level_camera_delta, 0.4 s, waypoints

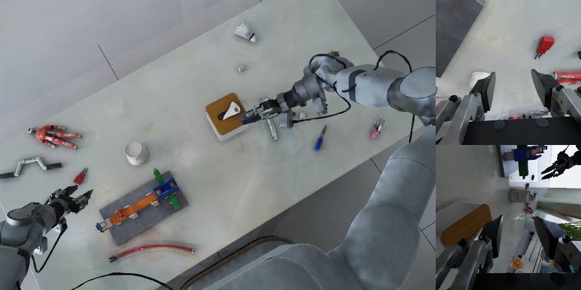R 76 1180 373, -85 45 -27, -44 -89 -12, 42. L -413 1263 177, 23 83 51, -96 9 27, 45. Camera 1365, 0 97 24, 100 0 0

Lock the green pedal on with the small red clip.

R501496506501501499501 L449516493513516500501
